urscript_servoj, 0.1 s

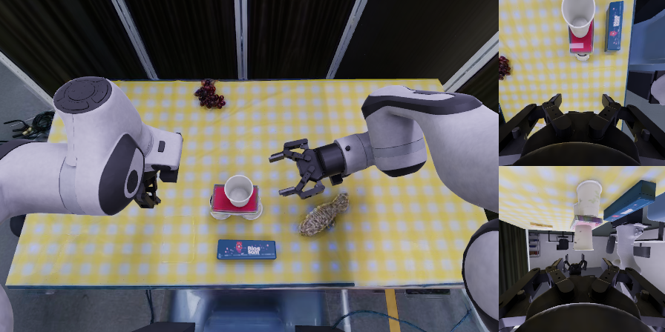R joints -17 23 11 -126 63 91 -16, 446 -70 191, -26 95 -18, -96 -26 -2, 80. L joints 8 -17 -14 -149 -6 132 45, 414 206 216, 0 0 -100, -100 2 0, 85. Camera 197 -3 835, 39 0 -92, 2 -100 1
servoj([-0.3039, 0.4077, 0.1910, -2.1939, 1.1021, 1.5857, -0.2781]) # right
rq_move(15) # right
servoj([0.1322, -0.3036, -0.2369, -2.5936, -0.1024, 2.2960, 0.7815]) # left
rq_move(0) # left

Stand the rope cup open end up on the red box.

servoj([-0.3052, 0.4004, 0.1874, -2.2024, 1.1006, 1.5733, -0.2566]) # right
